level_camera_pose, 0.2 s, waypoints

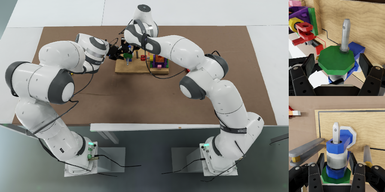R -123 950 778, -33 94 1, 94 33 -2, 52. L -132 954 736, 69 69 23, -71 70 1, 80. Camera 1049, -2 91 42, 100 2 0
R469737444467594501594533498052 L467738434569569523429570501080

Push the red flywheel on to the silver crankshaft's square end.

L463734433569569522429570502080
